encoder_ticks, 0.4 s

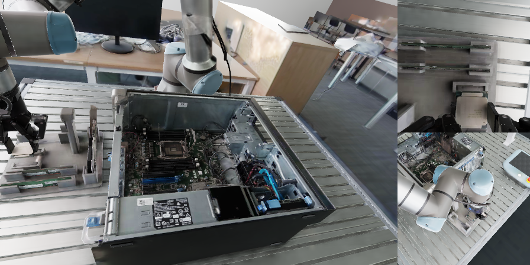R joints 25 -71 111 -129 -91 110, 347 -430 59, -1 0 -100, 9 -100 0, 42. Camera 774 -177 505, -70 31 -64, 22 95 22
2333,1236,3306,581,1014,3303,42

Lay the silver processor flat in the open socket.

2340,1116,3202,799,1014,3073,25
